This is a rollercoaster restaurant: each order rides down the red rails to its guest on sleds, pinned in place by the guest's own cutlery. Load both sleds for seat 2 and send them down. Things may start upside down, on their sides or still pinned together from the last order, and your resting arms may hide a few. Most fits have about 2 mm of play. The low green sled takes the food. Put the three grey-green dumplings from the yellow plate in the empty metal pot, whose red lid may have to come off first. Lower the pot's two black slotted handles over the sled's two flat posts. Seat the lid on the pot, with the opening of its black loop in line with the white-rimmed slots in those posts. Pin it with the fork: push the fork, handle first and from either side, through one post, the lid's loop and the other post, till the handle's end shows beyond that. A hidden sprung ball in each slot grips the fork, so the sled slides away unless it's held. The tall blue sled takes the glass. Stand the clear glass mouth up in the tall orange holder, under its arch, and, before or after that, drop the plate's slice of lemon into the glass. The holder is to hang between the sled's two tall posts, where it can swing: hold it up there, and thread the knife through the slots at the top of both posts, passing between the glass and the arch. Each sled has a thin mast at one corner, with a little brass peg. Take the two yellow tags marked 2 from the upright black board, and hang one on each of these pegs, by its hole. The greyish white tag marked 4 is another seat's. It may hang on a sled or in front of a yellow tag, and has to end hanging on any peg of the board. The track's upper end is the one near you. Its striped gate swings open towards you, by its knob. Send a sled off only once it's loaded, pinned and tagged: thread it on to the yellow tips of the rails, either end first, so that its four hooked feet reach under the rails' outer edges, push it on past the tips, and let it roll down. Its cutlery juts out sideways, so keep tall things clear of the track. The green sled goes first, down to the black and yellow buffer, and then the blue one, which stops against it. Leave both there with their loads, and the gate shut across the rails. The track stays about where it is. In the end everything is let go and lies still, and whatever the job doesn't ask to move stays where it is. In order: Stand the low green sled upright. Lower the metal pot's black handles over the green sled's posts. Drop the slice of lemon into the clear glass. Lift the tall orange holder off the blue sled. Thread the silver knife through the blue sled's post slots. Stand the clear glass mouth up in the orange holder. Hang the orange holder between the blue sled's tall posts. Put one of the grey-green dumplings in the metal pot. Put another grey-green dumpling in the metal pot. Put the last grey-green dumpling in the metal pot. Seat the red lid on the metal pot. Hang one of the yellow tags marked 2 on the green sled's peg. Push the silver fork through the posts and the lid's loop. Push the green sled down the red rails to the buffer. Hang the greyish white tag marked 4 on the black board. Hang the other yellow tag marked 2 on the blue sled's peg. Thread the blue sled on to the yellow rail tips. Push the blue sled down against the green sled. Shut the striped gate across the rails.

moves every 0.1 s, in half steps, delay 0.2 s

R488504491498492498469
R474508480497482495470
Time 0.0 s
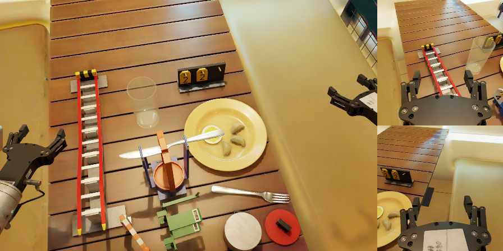C561 R581644358461526589591497541070e595672237 L422646333513529595599499487070e446671213

R451518463494468490480
R434528448493456486500
R427532443491452484500
R427534443491454484500
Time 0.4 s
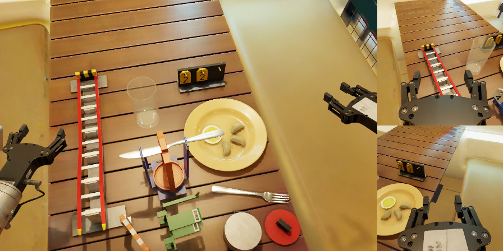C561 R573645353447529580582494556040e600670236 L422646333513529595599499487070e446671213

R424530444493456484500
R421530442493458484500
R421526442495462485500
R418522443497464487500e551464519
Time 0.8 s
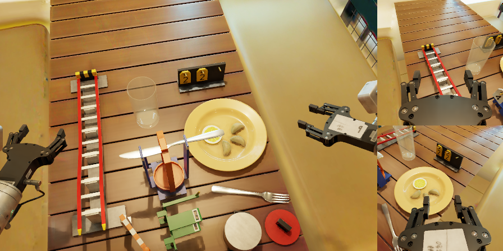C561 R558651341429540558559490580040e611664236 L422646333513529595599499487070e446671213

R416520443497466487500e551464528
R421524442495466485500
R416520443495468487500
R418518445496470489500
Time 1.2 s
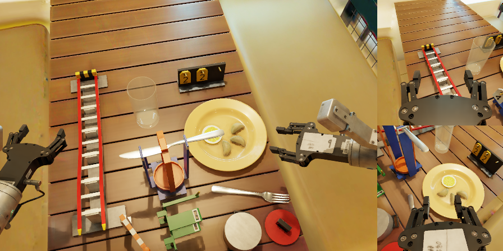C561 R542656329421548537536489593040e620659240 L422646333513529595599499487070e446671213

R416516443498470489500
R416518443496472489500e507482561
R417518441496472489500e499482567
R421522442497470487500
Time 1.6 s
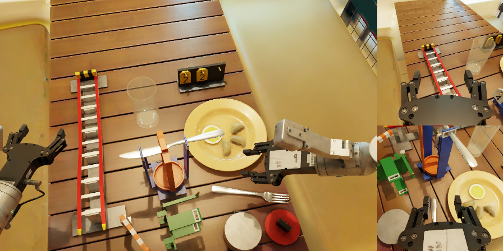C561 R525660318419556518515490598040e620657249 L422646333513529595599499487070e446671213

R418524443496470489500
R418526443494468489500
R434536448493464486500e466484579
R448544458493462486500e470474579
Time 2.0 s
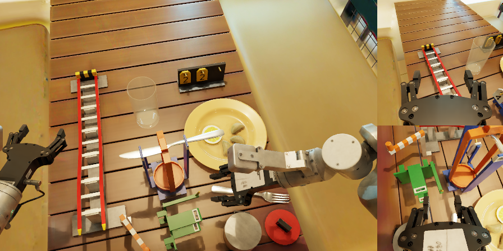C561 R509666306422563500494493600040e617655263 L422646333513529595599499487070e446671213

R469538475496474489500
R479524485497484493500
R491510494498492498500
R496502499e503488513
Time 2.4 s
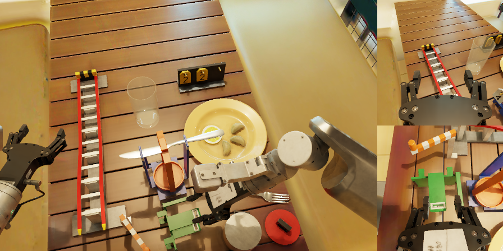C561 R499673299430569481473499596040e611652275 L422646333513529595599499487070e446671213

Re506488510
R503502503
hold
hold
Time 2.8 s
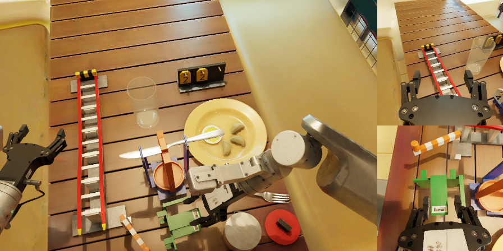C561 R498674298431569479471499596040e611651277 L422646333513529595599499487070e446671213

hold
R495510495
R490520492
R490520490
R490516490e503494507
R489512494e502490509
